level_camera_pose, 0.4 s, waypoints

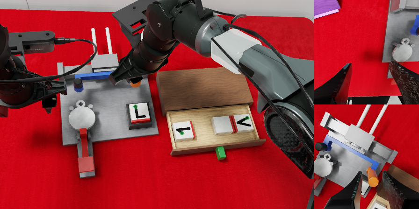R 32 588 402, -18 96 21, 76 0 65, 41. L -177 588 298, -1 100 7, 98 0 18, 74. Camera 690, 11 87 48, 99 -13 0
R508647351482596521576500565041 L456647325499600507598500518074

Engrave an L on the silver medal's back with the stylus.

R508648350482596521576500565002
